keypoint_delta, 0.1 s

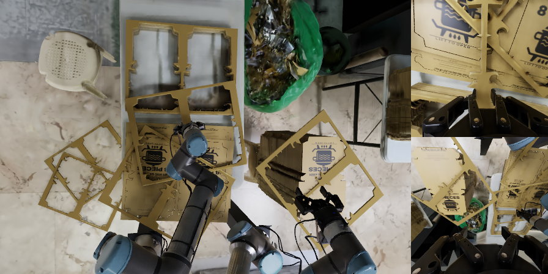R 514 908 -232, -1 87 50, -100 -1 -1, 88. L 119 1284 -8, -3 97 24, -98 1 -17, 40. Camera 2089, 16 99 -5, 99 -16 0

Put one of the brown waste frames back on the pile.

L501477501539500508460500494
